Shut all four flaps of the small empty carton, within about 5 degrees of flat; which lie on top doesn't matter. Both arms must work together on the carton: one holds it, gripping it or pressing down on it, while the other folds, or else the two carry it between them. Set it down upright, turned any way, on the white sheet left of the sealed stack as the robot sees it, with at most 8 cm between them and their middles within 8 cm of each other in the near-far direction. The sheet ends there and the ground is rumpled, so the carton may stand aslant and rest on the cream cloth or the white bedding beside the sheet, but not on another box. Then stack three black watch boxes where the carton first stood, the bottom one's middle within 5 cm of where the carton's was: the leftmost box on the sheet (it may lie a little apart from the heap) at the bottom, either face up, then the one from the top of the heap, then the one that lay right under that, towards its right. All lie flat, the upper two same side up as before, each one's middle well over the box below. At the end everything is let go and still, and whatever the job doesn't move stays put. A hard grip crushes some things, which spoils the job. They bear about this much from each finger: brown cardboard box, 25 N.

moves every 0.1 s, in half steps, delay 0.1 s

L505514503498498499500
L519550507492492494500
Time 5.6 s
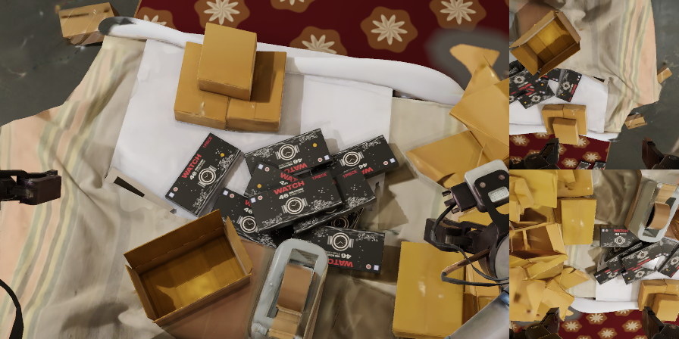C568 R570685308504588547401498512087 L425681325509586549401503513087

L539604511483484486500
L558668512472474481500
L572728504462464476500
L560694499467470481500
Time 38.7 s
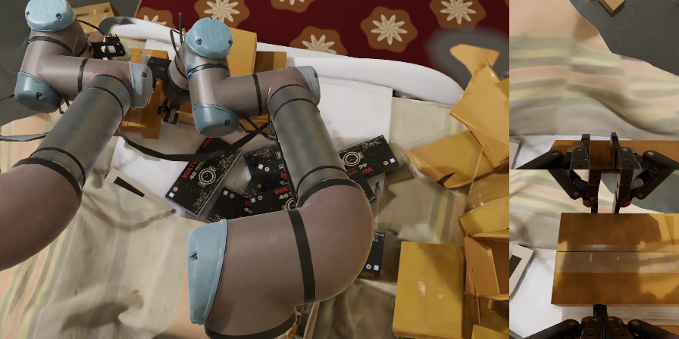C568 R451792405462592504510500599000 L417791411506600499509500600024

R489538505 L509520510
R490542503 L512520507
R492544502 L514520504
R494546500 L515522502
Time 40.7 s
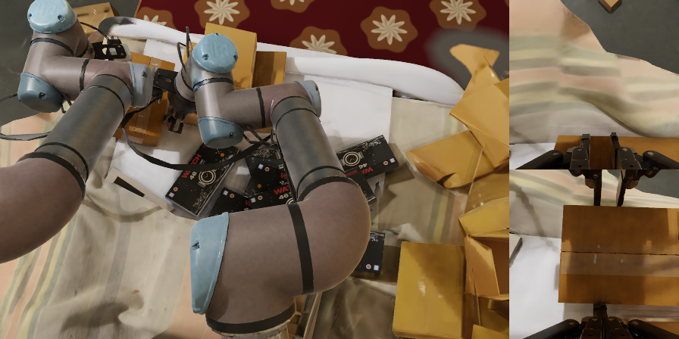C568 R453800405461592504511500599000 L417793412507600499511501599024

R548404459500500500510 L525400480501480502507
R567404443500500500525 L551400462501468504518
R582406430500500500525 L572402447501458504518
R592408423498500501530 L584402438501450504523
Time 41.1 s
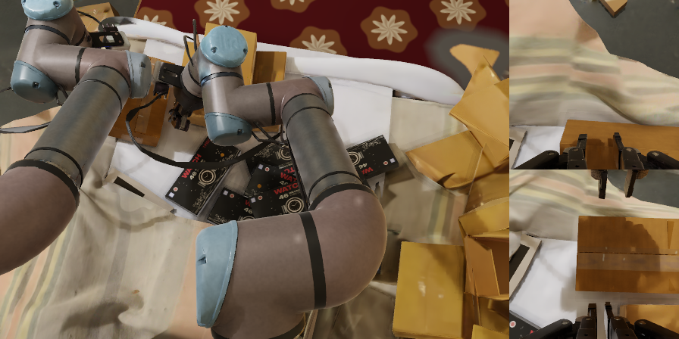C568 R459789401461592504511500599011 L419782410507600499504501600031

R598408417498500501530 L593402433502446506522
R600408414498500501535 L596404430502444506524
R602408414500500500531 L598404429502442506523
R602408414500500500535 L597404427502442506524
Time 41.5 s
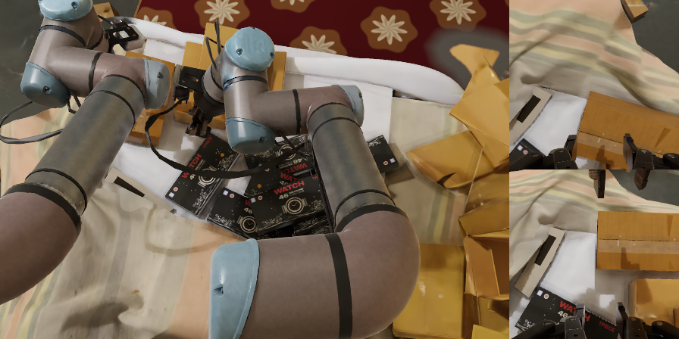C568 R470778391461592504511500599039 L430771402504600501482500598053

R602408414500500500531 L597404427499442504522
R602408414500500500535 L599404427499442504523
R601410412500500500531 L599406427499442504522
R578432433500500500520 L575428444501456504512
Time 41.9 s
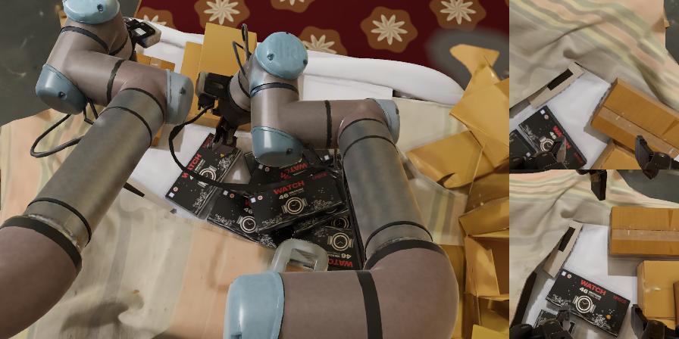C568 R484765380461592504511500599072 L443758392502600501456500590076

R553454453500500500515 L551450460501470504511
R529474473 L529470477501482502500
R514486485 L513482488501492502500
R507494494 L507490494
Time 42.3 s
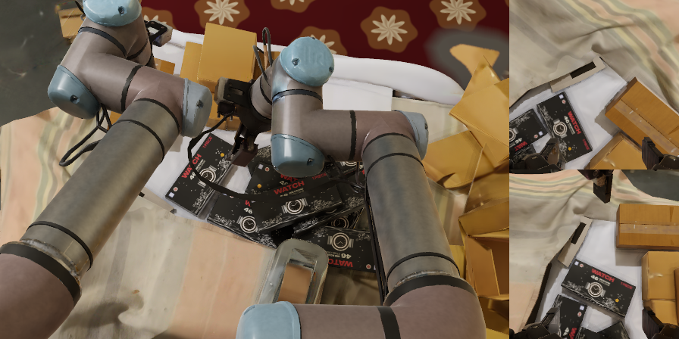C568 R490760374461592504510500599087 L449753388500600502445499584087

R503498497 L503494497
L502496499
hold
hold
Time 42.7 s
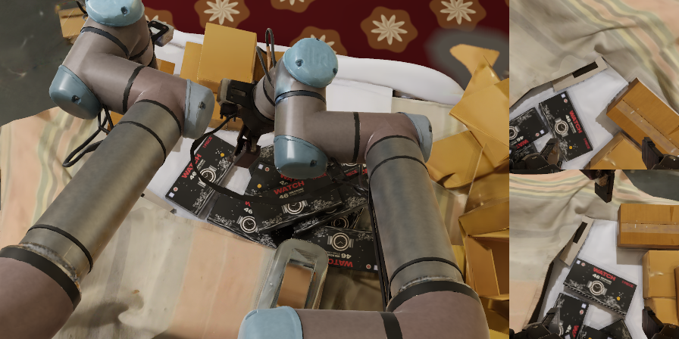C568 R491759373461592504511500599087 L450752388500600502444498583087

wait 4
R518494503500502500500
R571472506500510500500
R647442504500520500500
R734404495499530498500
R706416491499526498500
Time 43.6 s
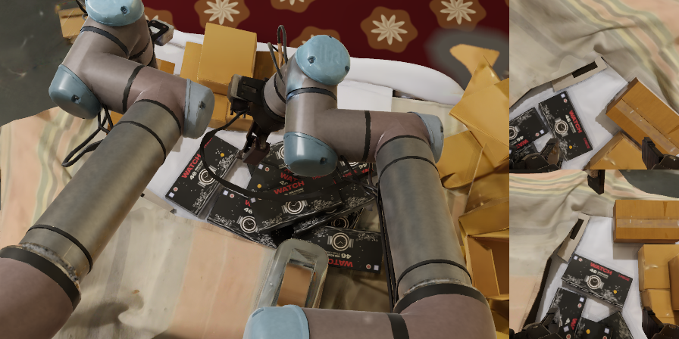C568 R498757375461592505514500599087 L450752388500600502445498583087

R760394471499534498500
R696420471499526498500
R748400443499534498500
R689422448500526500500
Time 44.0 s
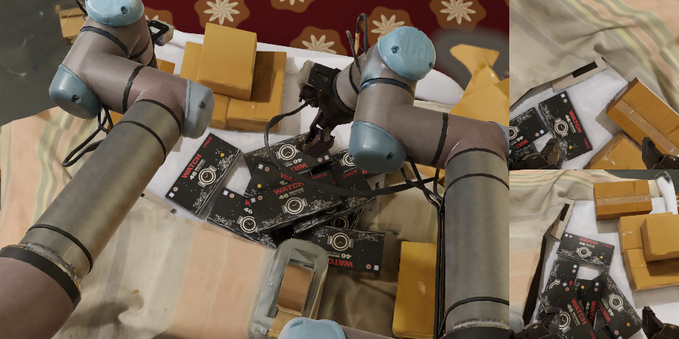C568 R529744373463592510528500596087 L450752388500600502445498583087

R736402416500534500500
R677424429500526500500
R712408398500534500500
R722400370499540498500
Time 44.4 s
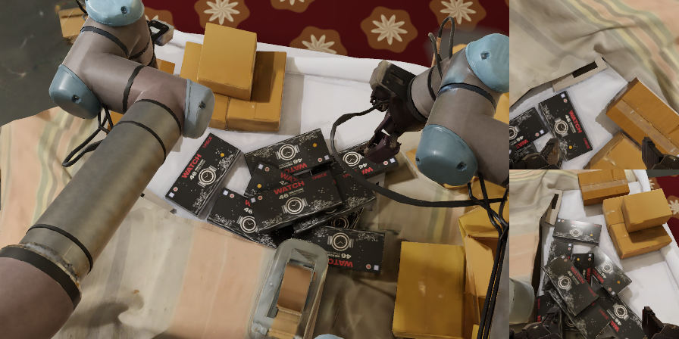C568 R555734364465592515540500592087 L450752388500600502445498583087

R680418389499532498500
R673418374499534498500
R647428377500530500500
R617440395500524500500
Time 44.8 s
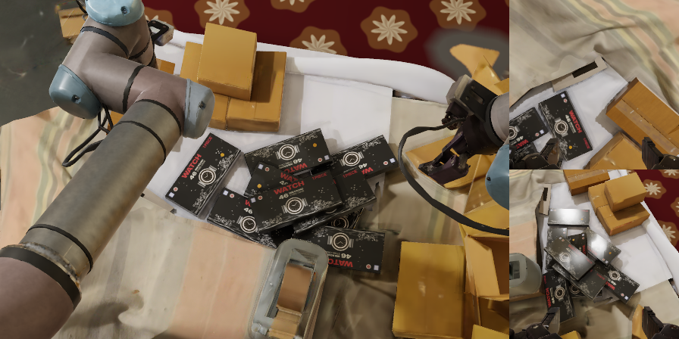C568 R578724350468593520553500585087 L450752388500600502445498583087

R579458422500518500500
R546474451500510500500
R523486472
R512492484
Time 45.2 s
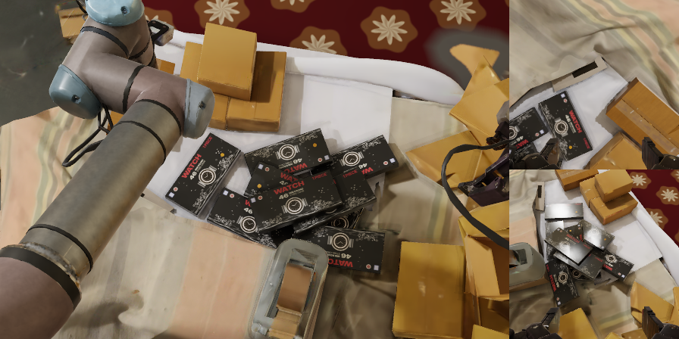C568 R587719342469593522558500581087 L450752388500600502445498583087

R505496490
R502498493
R501498496
hold
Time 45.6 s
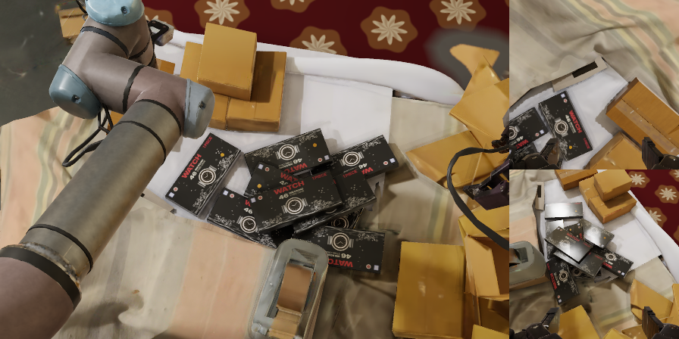C568 R588718341470593522559500581087 L450752388500600502445498583087

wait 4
L504512501500496500500
L522546504500488500500
L548596507500478500500
L575654507501466502500
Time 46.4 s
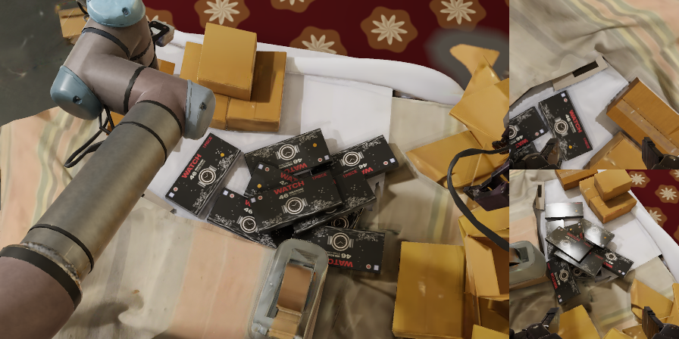C568 R588718341470593522559500581087 L451755388500600502442498582087

L596702499501454502500
L607734487501446504500
L585690485501456502500
L582692474501456504500
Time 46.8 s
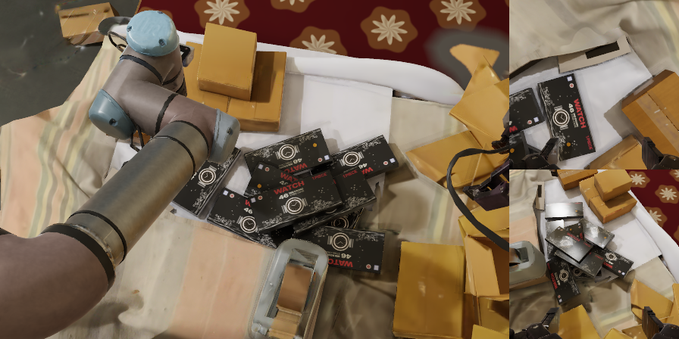C568 R588718341470593522559500581087 L463779388498600502428497569087

L575684463501458504500
L567674459501460504500
L554644463501466502500
L536600473501476502500
